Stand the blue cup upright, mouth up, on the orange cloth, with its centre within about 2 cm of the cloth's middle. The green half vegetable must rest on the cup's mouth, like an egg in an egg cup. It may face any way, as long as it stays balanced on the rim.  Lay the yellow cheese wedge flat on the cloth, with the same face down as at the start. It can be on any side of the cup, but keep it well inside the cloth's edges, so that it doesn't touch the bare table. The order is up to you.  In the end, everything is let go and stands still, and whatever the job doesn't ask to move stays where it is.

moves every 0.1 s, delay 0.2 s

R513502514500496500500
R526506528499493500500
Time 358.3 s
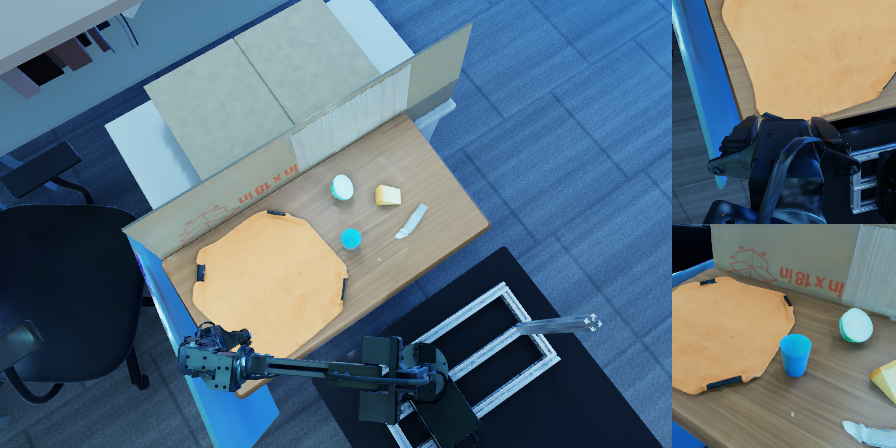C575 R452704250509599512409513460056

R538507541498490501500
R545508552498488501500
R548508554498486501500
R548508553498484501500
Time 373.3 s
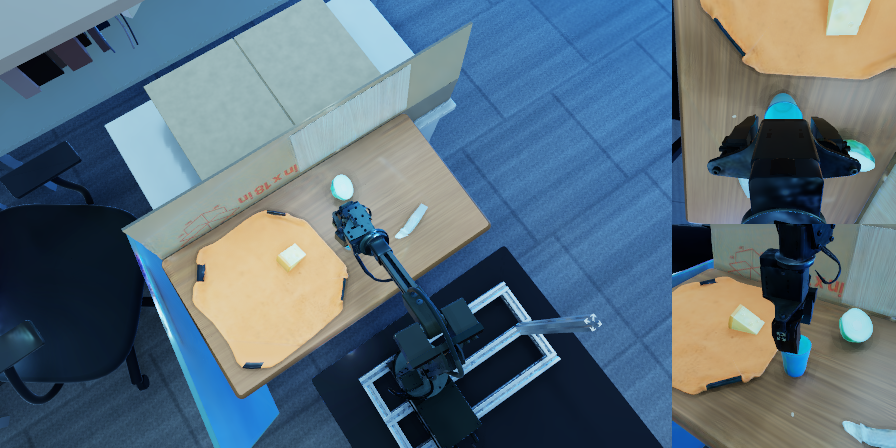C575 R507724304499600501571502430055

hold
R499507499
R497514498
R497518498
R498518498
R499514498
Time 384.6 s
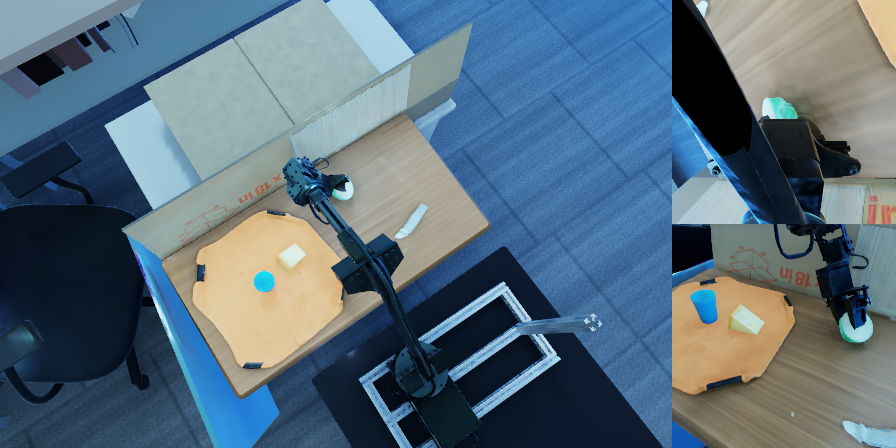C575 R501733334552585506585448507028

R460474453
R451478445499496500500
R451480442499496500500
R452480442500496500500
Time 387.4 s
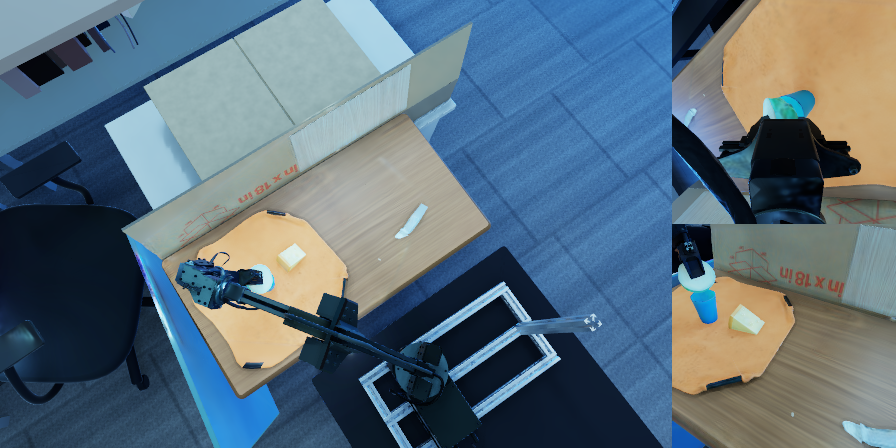C575 R459720280551586505586449508029

R501505501
R501504501
R501503501
R501501501500500500528
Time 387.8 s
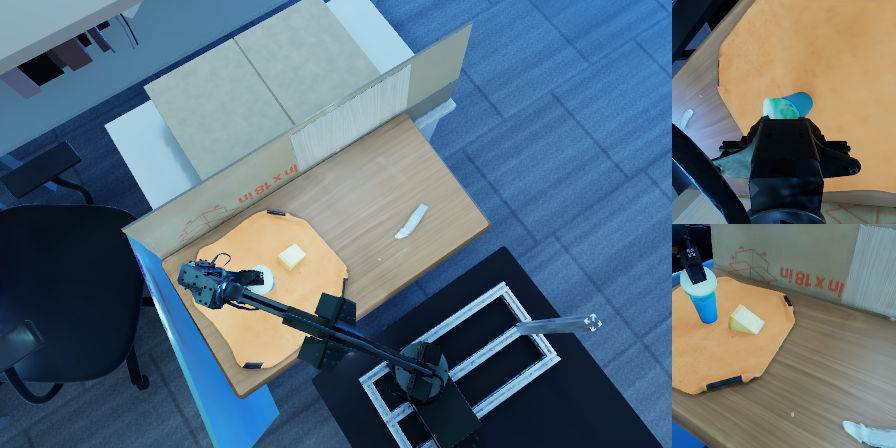C575 R459722281551586505585449508029

R500501501500500500528
R500501501500501500518
hold
hold
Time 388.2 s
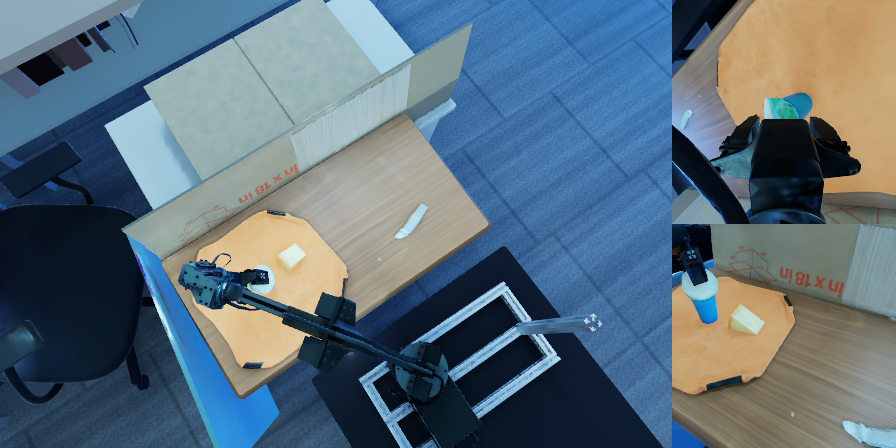C575 R459723280551586505585449508054

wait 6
R493488500
R486478499
R486468498
R487463497
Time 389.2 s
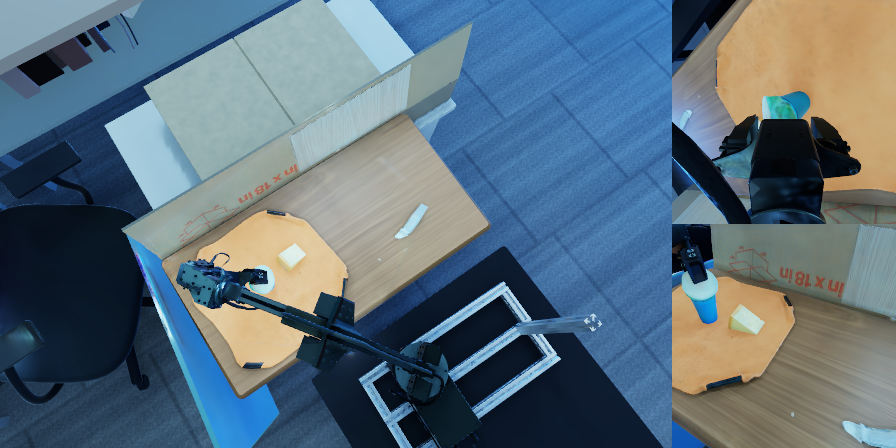C575 R458721281551586505586449507055

R492467497
R497473498
R500485498
R501494499
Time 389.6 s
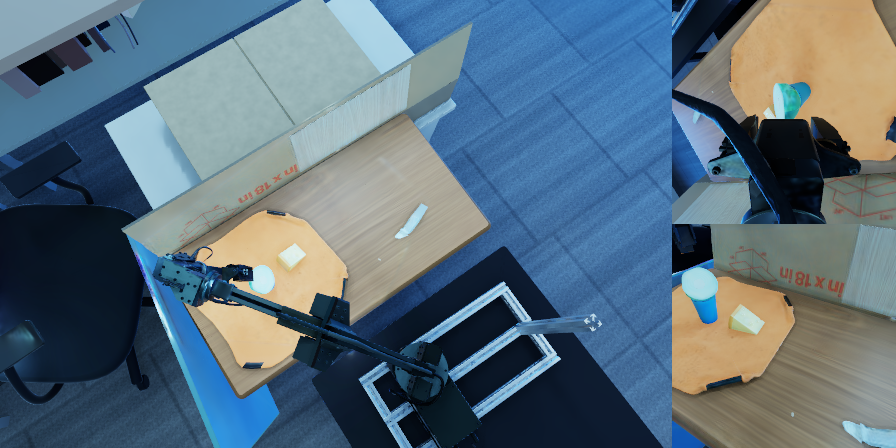C575 R454708280550587504586450506055

R501498499
R501498499
R501498499
R501498499
R501498499
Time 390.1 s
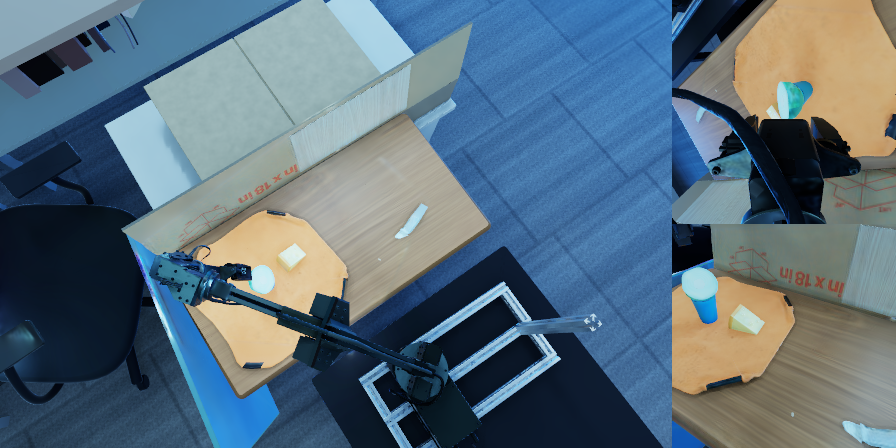C575 R454706280550587504586450507055

hold
hold
hold
hold
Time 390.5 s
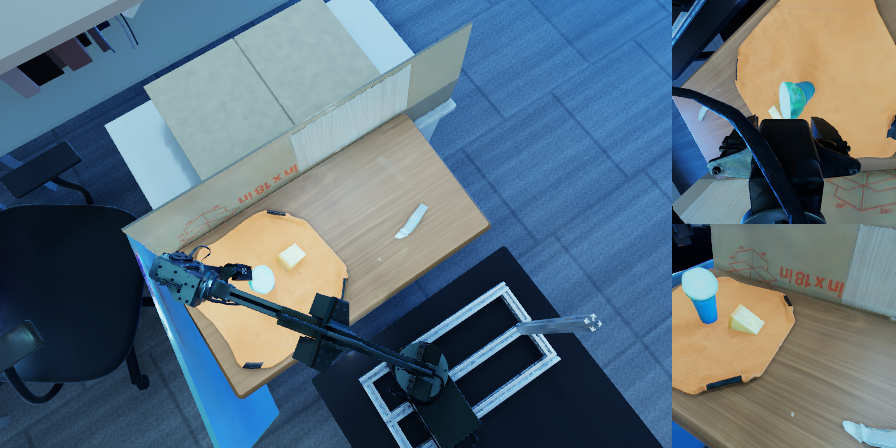C575 R454706280551586504586449507055

hold
hold
hold
hold
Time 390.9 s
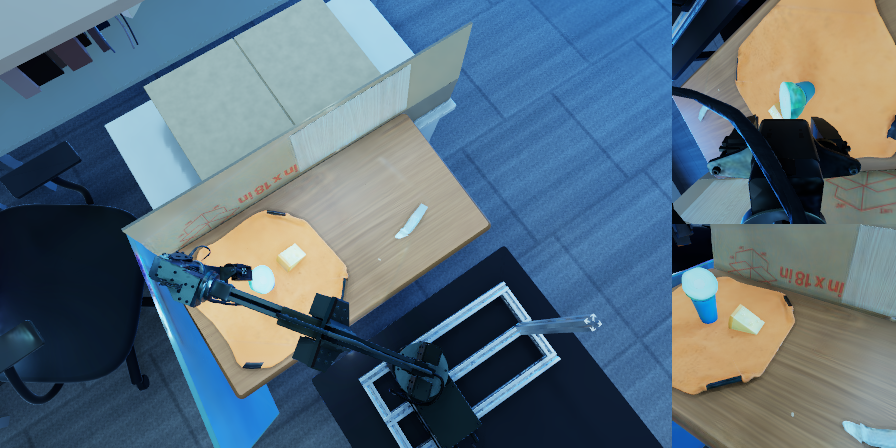C575 R454705280551586504586449507055

hold
hold
hold
hold
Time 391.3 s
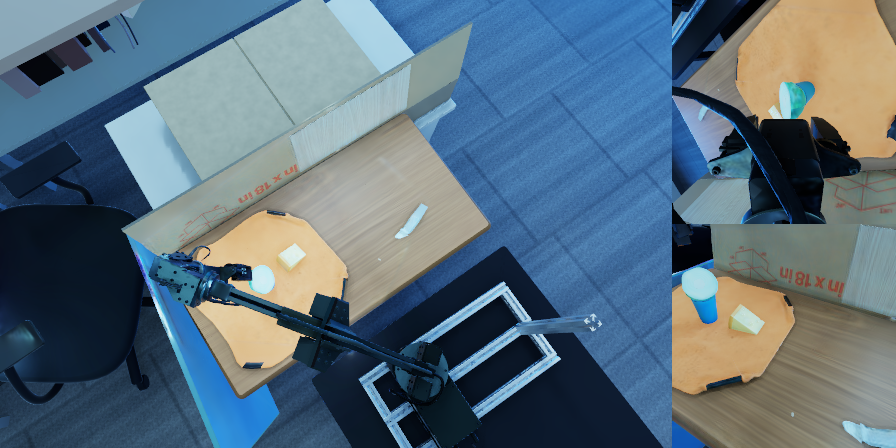C575 R454705280551586504586449507055

hold
hold
hold
hold
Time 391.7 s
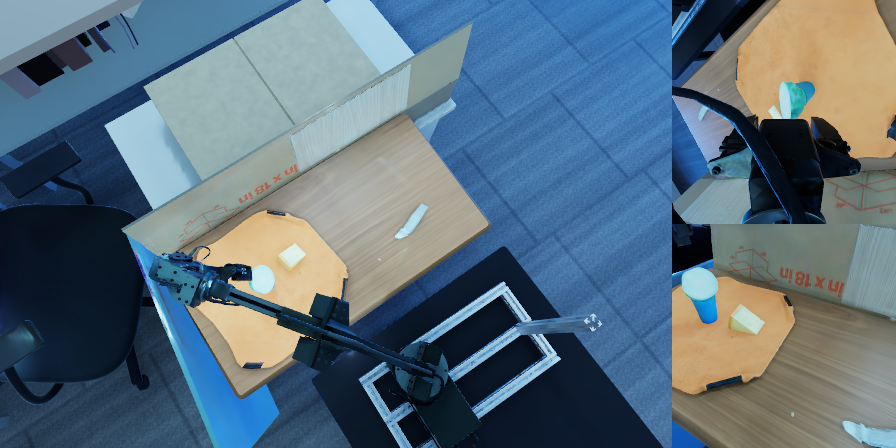C575 R454705280551586504586449507055

done
